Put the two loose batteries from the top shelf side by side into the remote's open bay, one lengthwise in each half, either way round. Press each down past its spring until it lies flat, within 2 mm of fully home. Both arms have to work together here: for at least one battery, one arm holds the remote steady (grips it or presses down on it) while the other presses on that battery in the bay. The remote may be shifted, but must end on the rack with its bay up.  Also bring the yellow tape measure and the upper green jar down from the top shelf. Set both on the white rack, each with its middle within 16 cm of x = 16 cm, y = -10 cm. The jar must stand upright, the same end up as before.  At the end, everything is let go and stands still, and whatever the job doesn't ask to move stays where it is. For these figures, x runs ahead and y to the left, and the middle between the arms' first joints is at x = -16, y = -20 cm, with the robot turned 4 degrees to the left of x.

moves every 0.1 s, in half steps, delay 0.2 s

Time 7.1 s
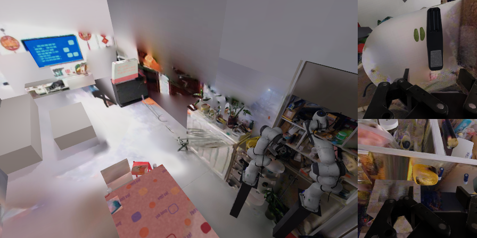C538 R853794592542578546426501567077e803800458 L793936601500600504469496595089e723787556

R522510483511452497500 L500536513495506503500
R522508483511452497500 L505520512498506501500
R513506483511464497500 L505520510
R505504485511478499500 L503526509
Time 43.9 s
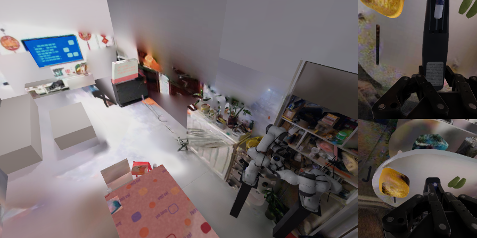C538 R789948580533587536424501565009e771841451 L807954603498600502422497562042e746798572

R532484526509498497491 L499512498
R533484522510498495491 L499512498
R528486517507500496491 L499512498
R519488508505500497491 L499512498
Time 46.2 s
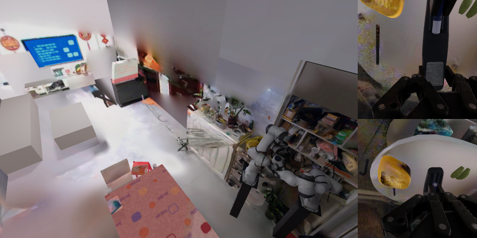C538 R793946583533585540423500564009e771844450 L807954603498600502422497562042e746798572

L499512498
L499512498
L499512498
L499512498
R496504499 L499512498
R495510496 L499512498
R493514494 L499512498
R494516492 L499512498
R493514494 L499512498
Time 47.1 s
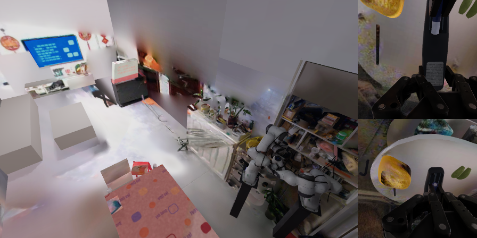C538 R794946582533585540423500564009e771844450 L807954603498600502422497562042e746798572

R495510496 L499512498
R494506500 L499512498
R494504500 L499512498
R494504500 L499512498
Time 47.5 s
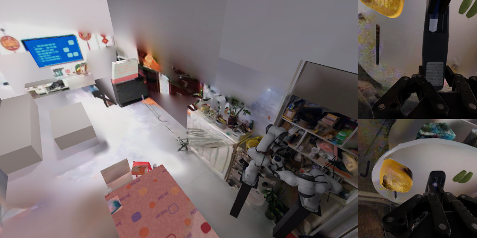C538 R793948582533586539423501564009e771844450 L807954603498600502422497562042e746798572

R496504501 L499512498
R496504501 L499512498
R498504501 L499512498
L499512498
L499512498
L499512498
R501498502 L499512498
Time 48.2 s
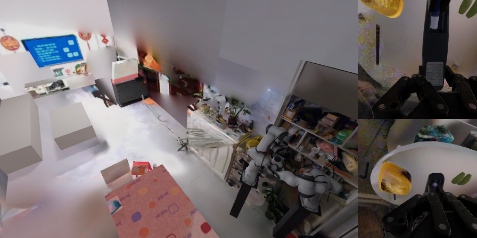C538 R793948581533585540423500564009e771844450 L807954603498600502422497562042e746798572

L499512498
L499512498
L499512498
L499512498
L499512498
L499512498
L499512498
L499512498
L499512498
L499512498
L499512498
L499512498
R499500502501500498514 L499512498
R498500501500500500509 L499512498
R498492499500500500509 L499512498
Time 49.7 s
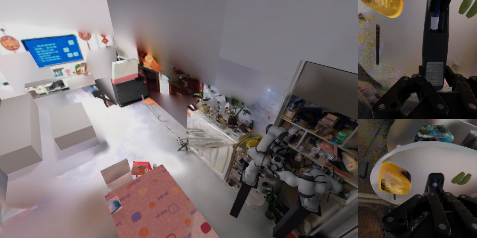C538 R793948582533585540423500564009e771845450 L807954603498600502422497562042e746798572

R498484499 L499512498
R499484504 L499512498
R502488507 L499512498
R505494506 L499512498
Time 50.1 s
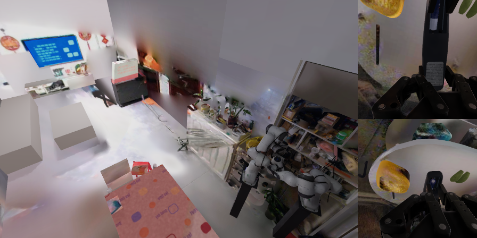C538 R792947583533585542423498564018e771845450 L807954603498600502422497562042e746798572

R506498502 L499512498
R506500500 L499512498
R506500500497500497482 L499512498
R506500500497500497482 L499512498
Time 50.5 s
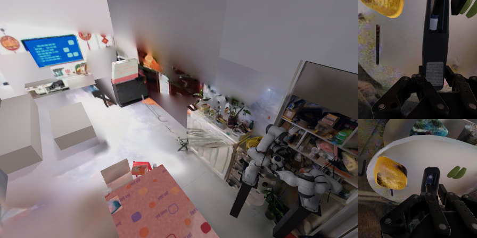C538 R792945584532585542423497564018e771845450 L807954603498600502422497562042e746798572

R506500500497500497482 L499512498
R504500499 L499512498
L499512498
L499512498
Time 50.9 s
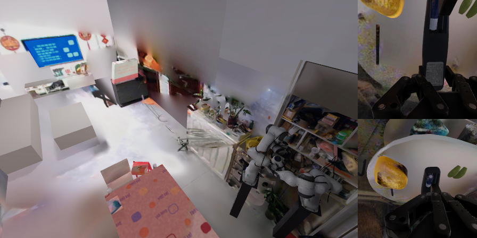C538 R793946583533585542424498564000e771845450 L807954603498600502422497562042e746798572

L499512498
L499512498
L499512498
L499512498
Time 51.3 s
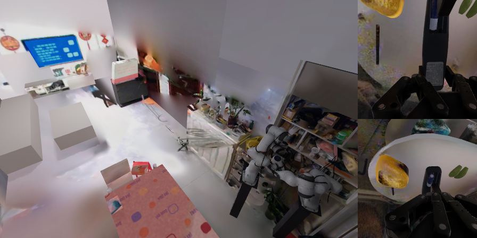C538 R793945583534585541423499564000e771845450 L807954603498600502422497562042e746798572

L499512498
L499512498
L499512498
R501508496 L499512498
R503516497 L499512498
R503522497 L499512498
R501528496 L499512498
R498528499 L499512498
R498528501 L499512498
